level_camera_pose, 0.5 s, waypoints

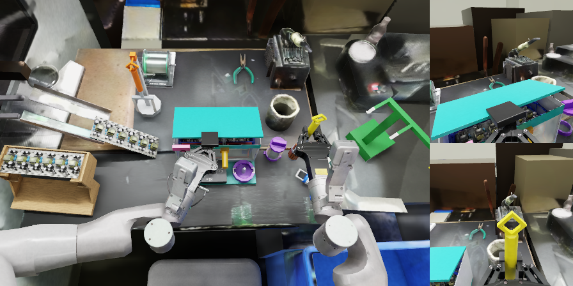R 253 637 322, 0 15 99, 100 0 0, 16. L 11 702 310, 43 9 90, 90 -1 -43, 0. Camera 865, 3 91 41, 100 -3 0
R563659331500515599600500500016 L503676327543509590590499457000

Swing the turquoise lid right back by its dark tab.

R565652343492514599600500508000 L502663334546517587589500454000
